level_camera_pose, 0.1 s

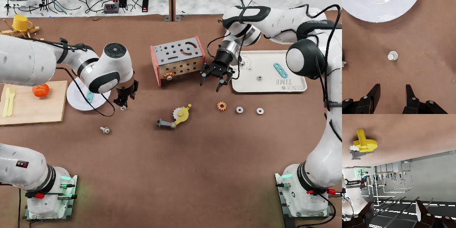R 149 885 565, -46 17 -87, 88 -9 -47, 72. L -213 935 527, -6 100 4, 59 1 81, 44. Camera 1049, -2 90 44, 100 2 0
R537721391454517413588491453072 L447734382494600504559501581044

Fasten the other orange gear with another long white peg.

R537721391454516413588491453072 L441733384497600504555499583044
